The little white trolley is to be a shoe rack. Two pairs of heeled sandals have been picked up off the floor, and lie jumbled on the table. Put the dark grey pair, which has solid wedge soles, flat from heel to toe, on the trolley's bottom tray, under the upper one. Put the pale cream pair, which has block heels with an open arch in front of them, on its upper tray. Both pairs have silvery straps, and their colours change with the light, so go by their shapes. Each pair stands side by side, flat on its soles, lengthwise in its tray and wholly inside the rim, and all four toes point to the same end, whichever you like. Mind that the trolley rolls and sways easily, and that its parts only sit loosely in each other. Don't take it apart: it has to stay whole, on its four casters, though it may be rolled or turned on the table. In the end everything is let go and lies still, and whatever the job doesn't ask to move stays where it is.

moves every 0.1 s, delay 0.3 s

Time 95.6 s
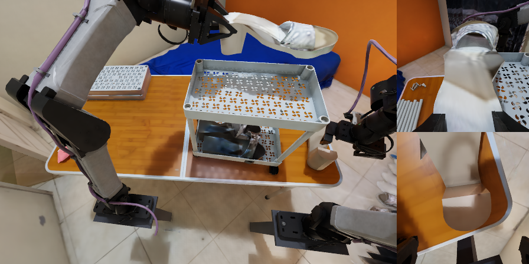C560 R610623301506600507590498456089 L521549345596527491490500400028

L501511491493504502490
L501510492494503502490
L501510495495502502490
L501509498496501502490
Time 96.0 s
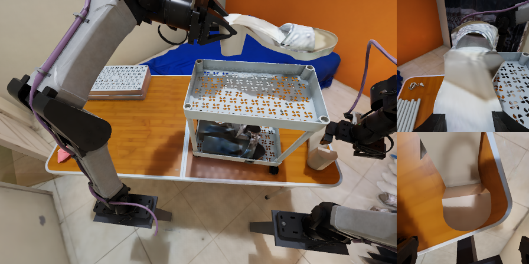C560 R610623301506600507590498456089 L521550343596527489489498401028

L500506500
L500503501
hold
hold
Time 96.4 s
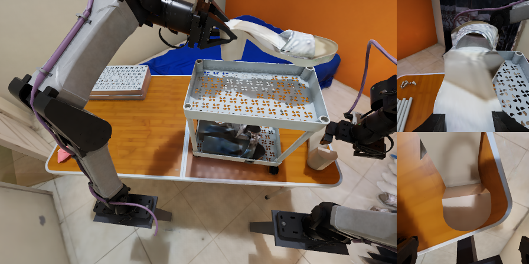C560 R610623301506600507590498456089 L521552342595528486487493401028

hold
hold
hold
hold
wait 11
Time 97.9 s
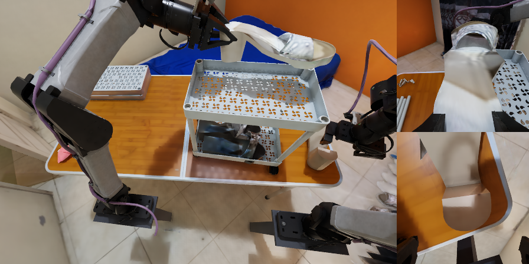C560 R610623301506600507590498456089 L521552342595528486487493401028

hold
R500512500 L499510499501500503490
R501524500 L498520497502501505490
R501535500 L498528497501501508490
R502537502 L497534498500500510490
R504534505 L497532499500500509490
R505531506503500500500 L498531500499499509490
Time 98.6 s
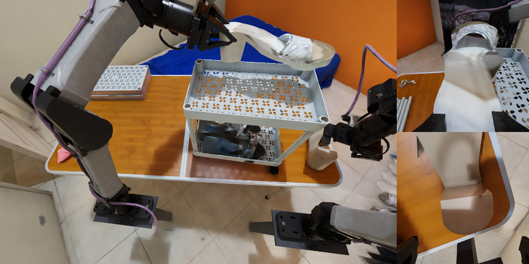C560 R609628300505600506590498456089 L521554342594530485486495401028

R505528506 L499527500499499507490
R504526505 L499524500499499506490
R503518505 L499521500499499505490
R502511504 L499517499500499504490
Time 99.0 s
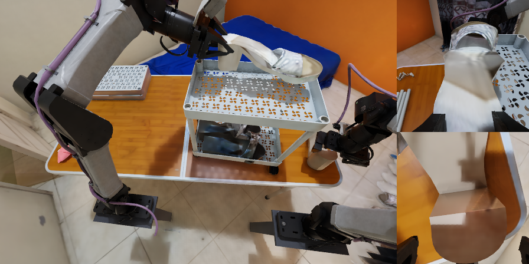C560 R610638300505600506589498455089 L520560341592535485485496401028

R502505503501499500460 L499514499500499503490
R501505501500499500460 L499513498
R500495499499499501460 L499511498
R499485498498500501460 L499509497
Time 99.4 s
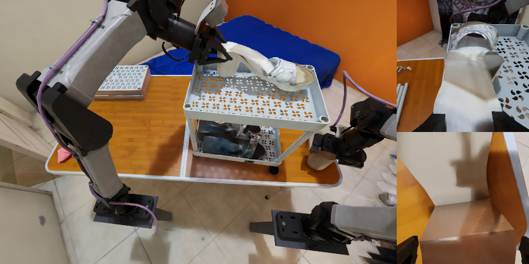C560 R611641301506599509590499456071 L520565342591537484485493401028

R500473498498500500460 L498504496
R500465499499500500460 L498499495
R501463501501500499460 L497499494
R501469502502500498460 L497499494
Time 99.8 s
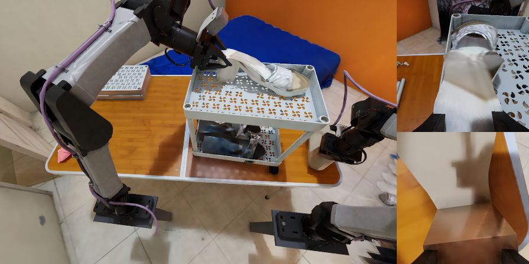C560 R610640301504600507590500456042 L521569343591538484485493401028

R501472501 L496499494
R501475500 L496499494
R502475501 L497499494
R502475503503500498490 L498499496
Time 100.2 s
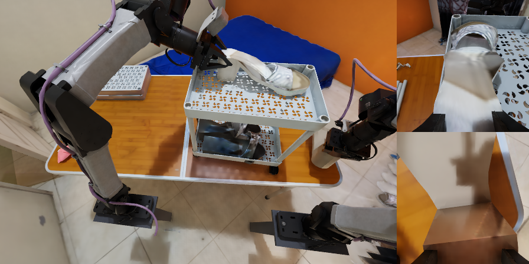C560 R610633301504600506590500456042 L521569343591538484485493401028

R502476504504500498490 L499499498
R502477504504500498490
R502477504504500498490
R503478504504500498490
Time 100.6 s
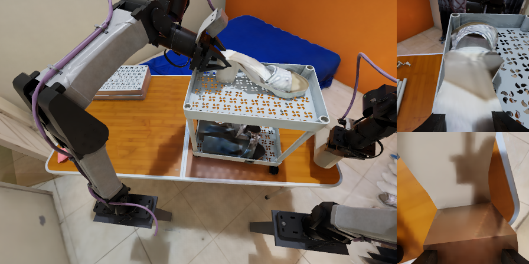C560 R610630301503600505590499456042 L520569342591539485486494401028

R503481504504500498490
R502484503504500497490
R502486503504500497490
R502486504504500497490
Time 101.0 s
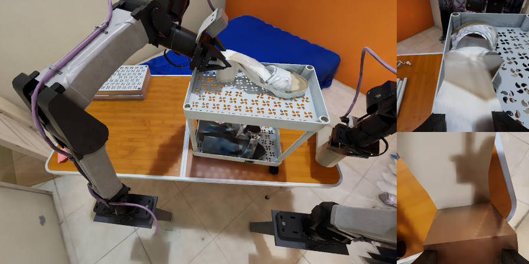C560 R610627301503600505590499456042 L520569342591539485486494401028

R503487504504500498490
R503487504504500498490
R503488505504500498490
R502492504503500498490
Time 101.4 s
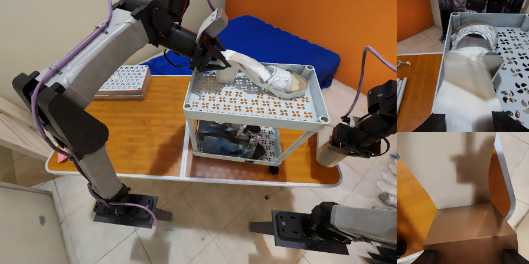C560 R610626300503600505590499456042 L520569342591539485486494401028

R501497502
hold
hold
hold
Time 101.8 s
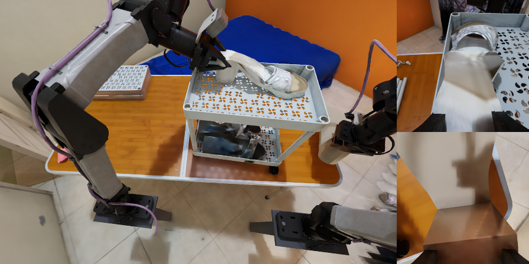C560 R610623301505600509590500456042 L520569341591539485486494401028

hold
R498488502505502501490 L499505501499499502490
R496475504510504502490 L499512502498498504490
R493461506516506504490 L499512502498498504524
R490454508520507505490 L499512502498499504524
R489462507517507506490 L499512502498499504521
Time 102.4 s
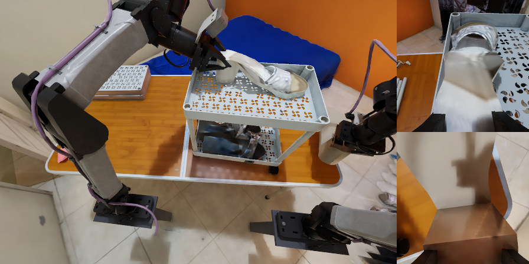C560 R610621301505599510590500456042 L520569341591539485486494401028

R486464507516506508490 L493507504498499503500
R485464508516506509490 L487501505498499503500
R486466509515506508490 L485498505
R485461510518506508490 L481497507498499502500
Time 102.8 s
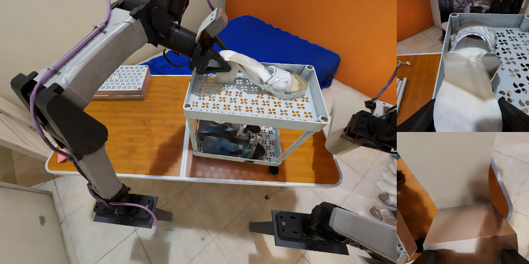C560 R608608302505596528587510451042 L520569341591539485486494401050

R485458511519506508490 L479500508497499503500
R485461511518505508490 L481504508496499503500
R486458513519505508490 L480505508495500502500
R485457513519505509490 L480510509493500501500
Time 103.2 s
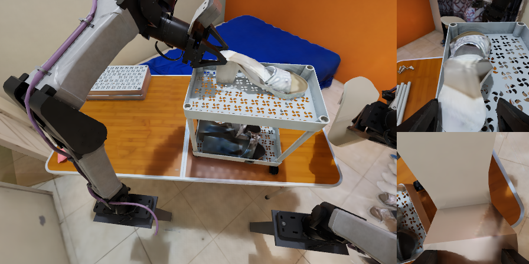C560 R605597303502591542583522449042 L515561341592537486485498401050

R486460513518504509490 L481512511492500501500
R485456514520503509490 L484512511489499498500
R484454514521503509490 L486511510486498496500
R485456514520502508490 L488512509484497496500
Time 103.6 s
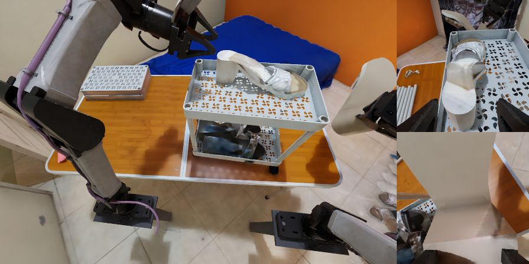C560 R601586304500583556578535448042 L508554341593533486485501401050

R485453514522502508490 L493505506482495496500
R483451515523501509490 L498495501481494496500
R484453517522500508490 L501494500481494497500
R482449518524500508490 L507492500479494497500
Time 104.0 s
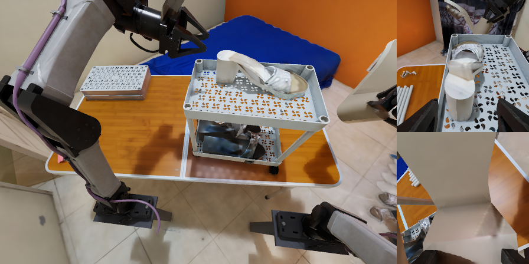C560 R598575304499574568573547450042 L504554342595526485487492401050

R480446519526499508490 L513492500476494497500
R485455517522499506490 L512499505479495499500
R485455517522499506490 L518496502478495499508
R485455517522498506490 L521493501476495499508
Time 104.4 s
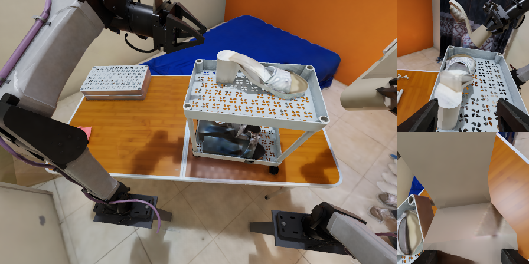C560 R592566305495562578567560456042 L503548338597518486490477403050

R477451518526497508490 L526492497473494498513
R473446517529496510490 L529488496472493497509
R480454516525497507490 L522494504479492498505
R482456517524498509490 L525492506478491497508
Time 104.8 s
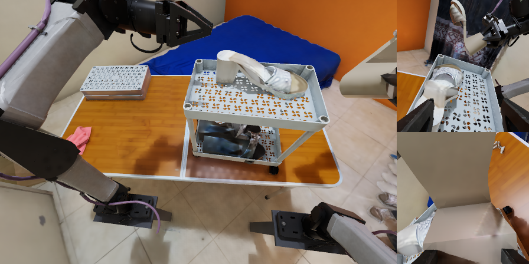C560 R587558306490551585562570465042 L508543334598511483489459409061

R480456519525498511490 L528492507476490496508
R474453519527496513490 L534491503472491494512
R474449518529496515490 L535488501471490493509
R477444516531497516490 L534486503471489491513
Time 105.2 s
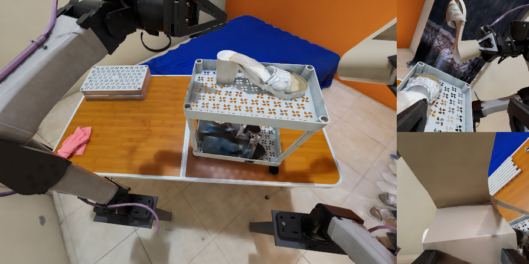C560 R578549306481533593557581483042 L514537328598504482487443419073

R478439513533497517490 L533486505471489490509
R479438510534497517490 L531489508473489489505
R481439509533497517490 L528492512475489490500
R489447507528499514490 L520497517481489492500
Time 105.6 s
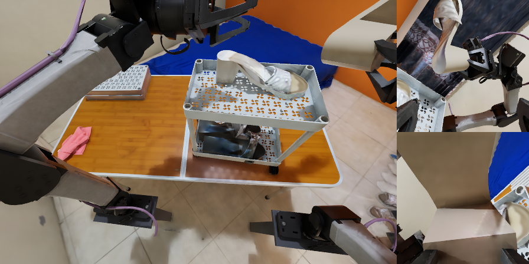C560 R568543309471515594545589500042 L524532321598493482483425436088

R492450504526499513490 L518499519484490494500
R493452501525499512490 L517504520486490495500
R493458499522499511490 L517508519487491496500
R496465498518499508490 L520511520487492497500
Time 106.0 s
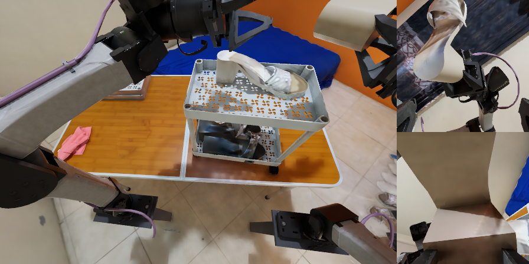C560 R562535312466494594534592518042 L529527318597483486478417448088

R500470498515501506490 L521513521486492497500
R502475499513501505490 L522514522486492497500
R501479499511501504490 L523516522486492498500
R500482499510500503490 L523518524486492498500
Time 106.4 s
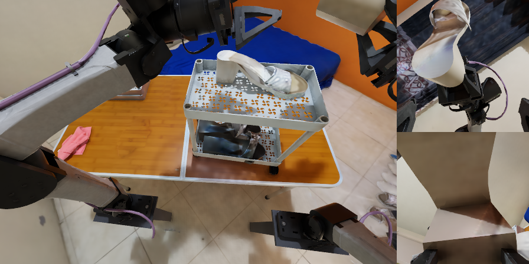C560 R559530312465483592528592528042 L531523317597477489474415454088

R500483499509500502490 L523519524486492499500
R500483499509500502490 L522519523487492499500
R500484498508500502490 L519520524489492500500
R500486498507500502490 L517521524491492501500
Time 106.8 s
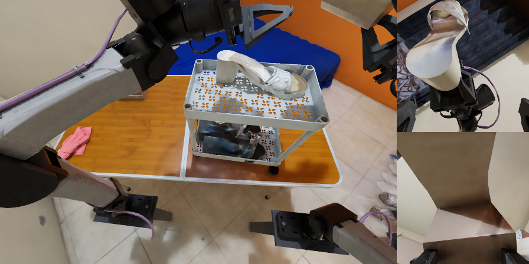C560 R560529312466480592527592530042 L534522316596472491471413459088

R500490499505500501490 L515522525492493501500
R500494499503500500490 L515523524493493502500
R500497500 L515523523493493502500
L516524523493493502500
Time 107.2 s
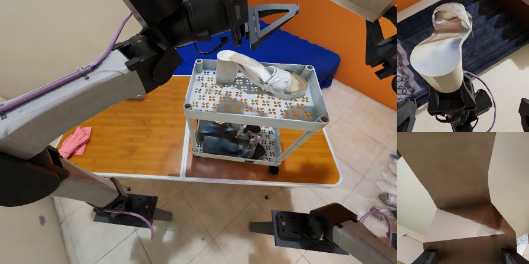C560 R560526312466474590525590536042 L535521316595470493470413462088

L514522521493494503500
L509514514495496502500
L502503507498497500500
L498498501
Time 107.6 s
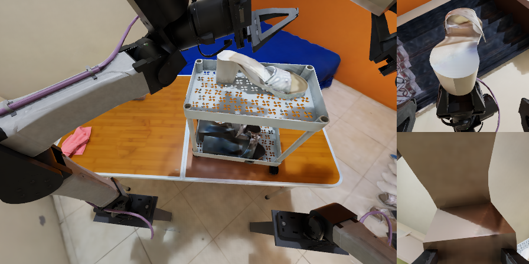C560 R560525312467472590525589537042 L538526320596472497473410465088

L498498499
L498497498
L498497497
L498496497
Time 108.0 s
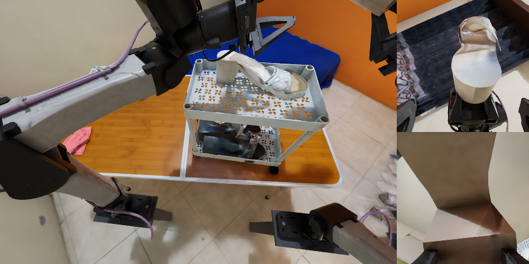C560 R560525312467472590525589537042 L539528323596472501474409467088

L498497497
L498497497
L498497497
L498497497
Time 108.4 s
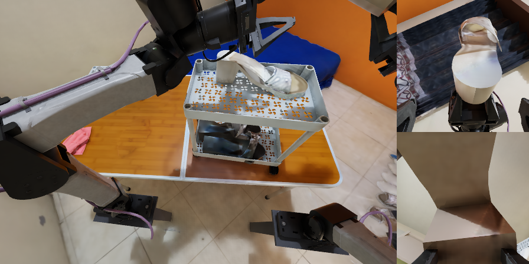C560 R560525312467472590525589537042 L539528323596472501474409467088

L498497497
R500498499 L498497497
R500498499 L499497498
L499498499
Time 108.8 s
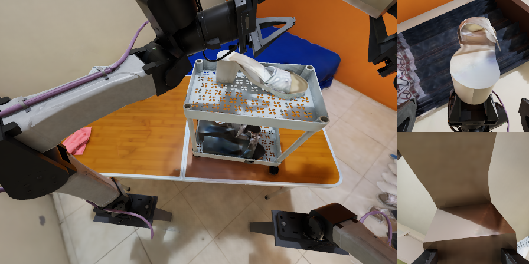C560 R560526312467473590526590536042 L539528323596472501474409467089

hold
hold
L514494497
L526490495
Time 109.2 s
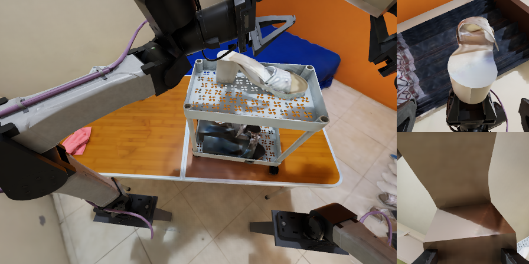C560 R560525312467473590526590537042 L539527322596472501474410466089

L533487495499500499500
L535494502
L526507511497496503500
L524510514497496504484
L522508513497496504484
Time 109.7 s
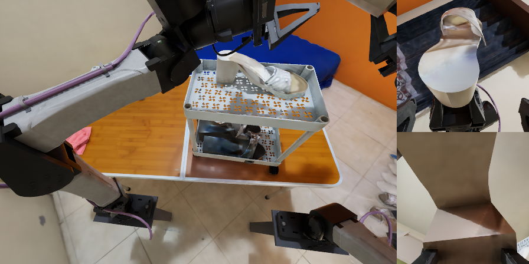C560 R560525312467473590526590537042 L545520316595468496468412466089

L522504511498497503491
L521506509498497503500
L519508509499497503500
L518509510499497503500
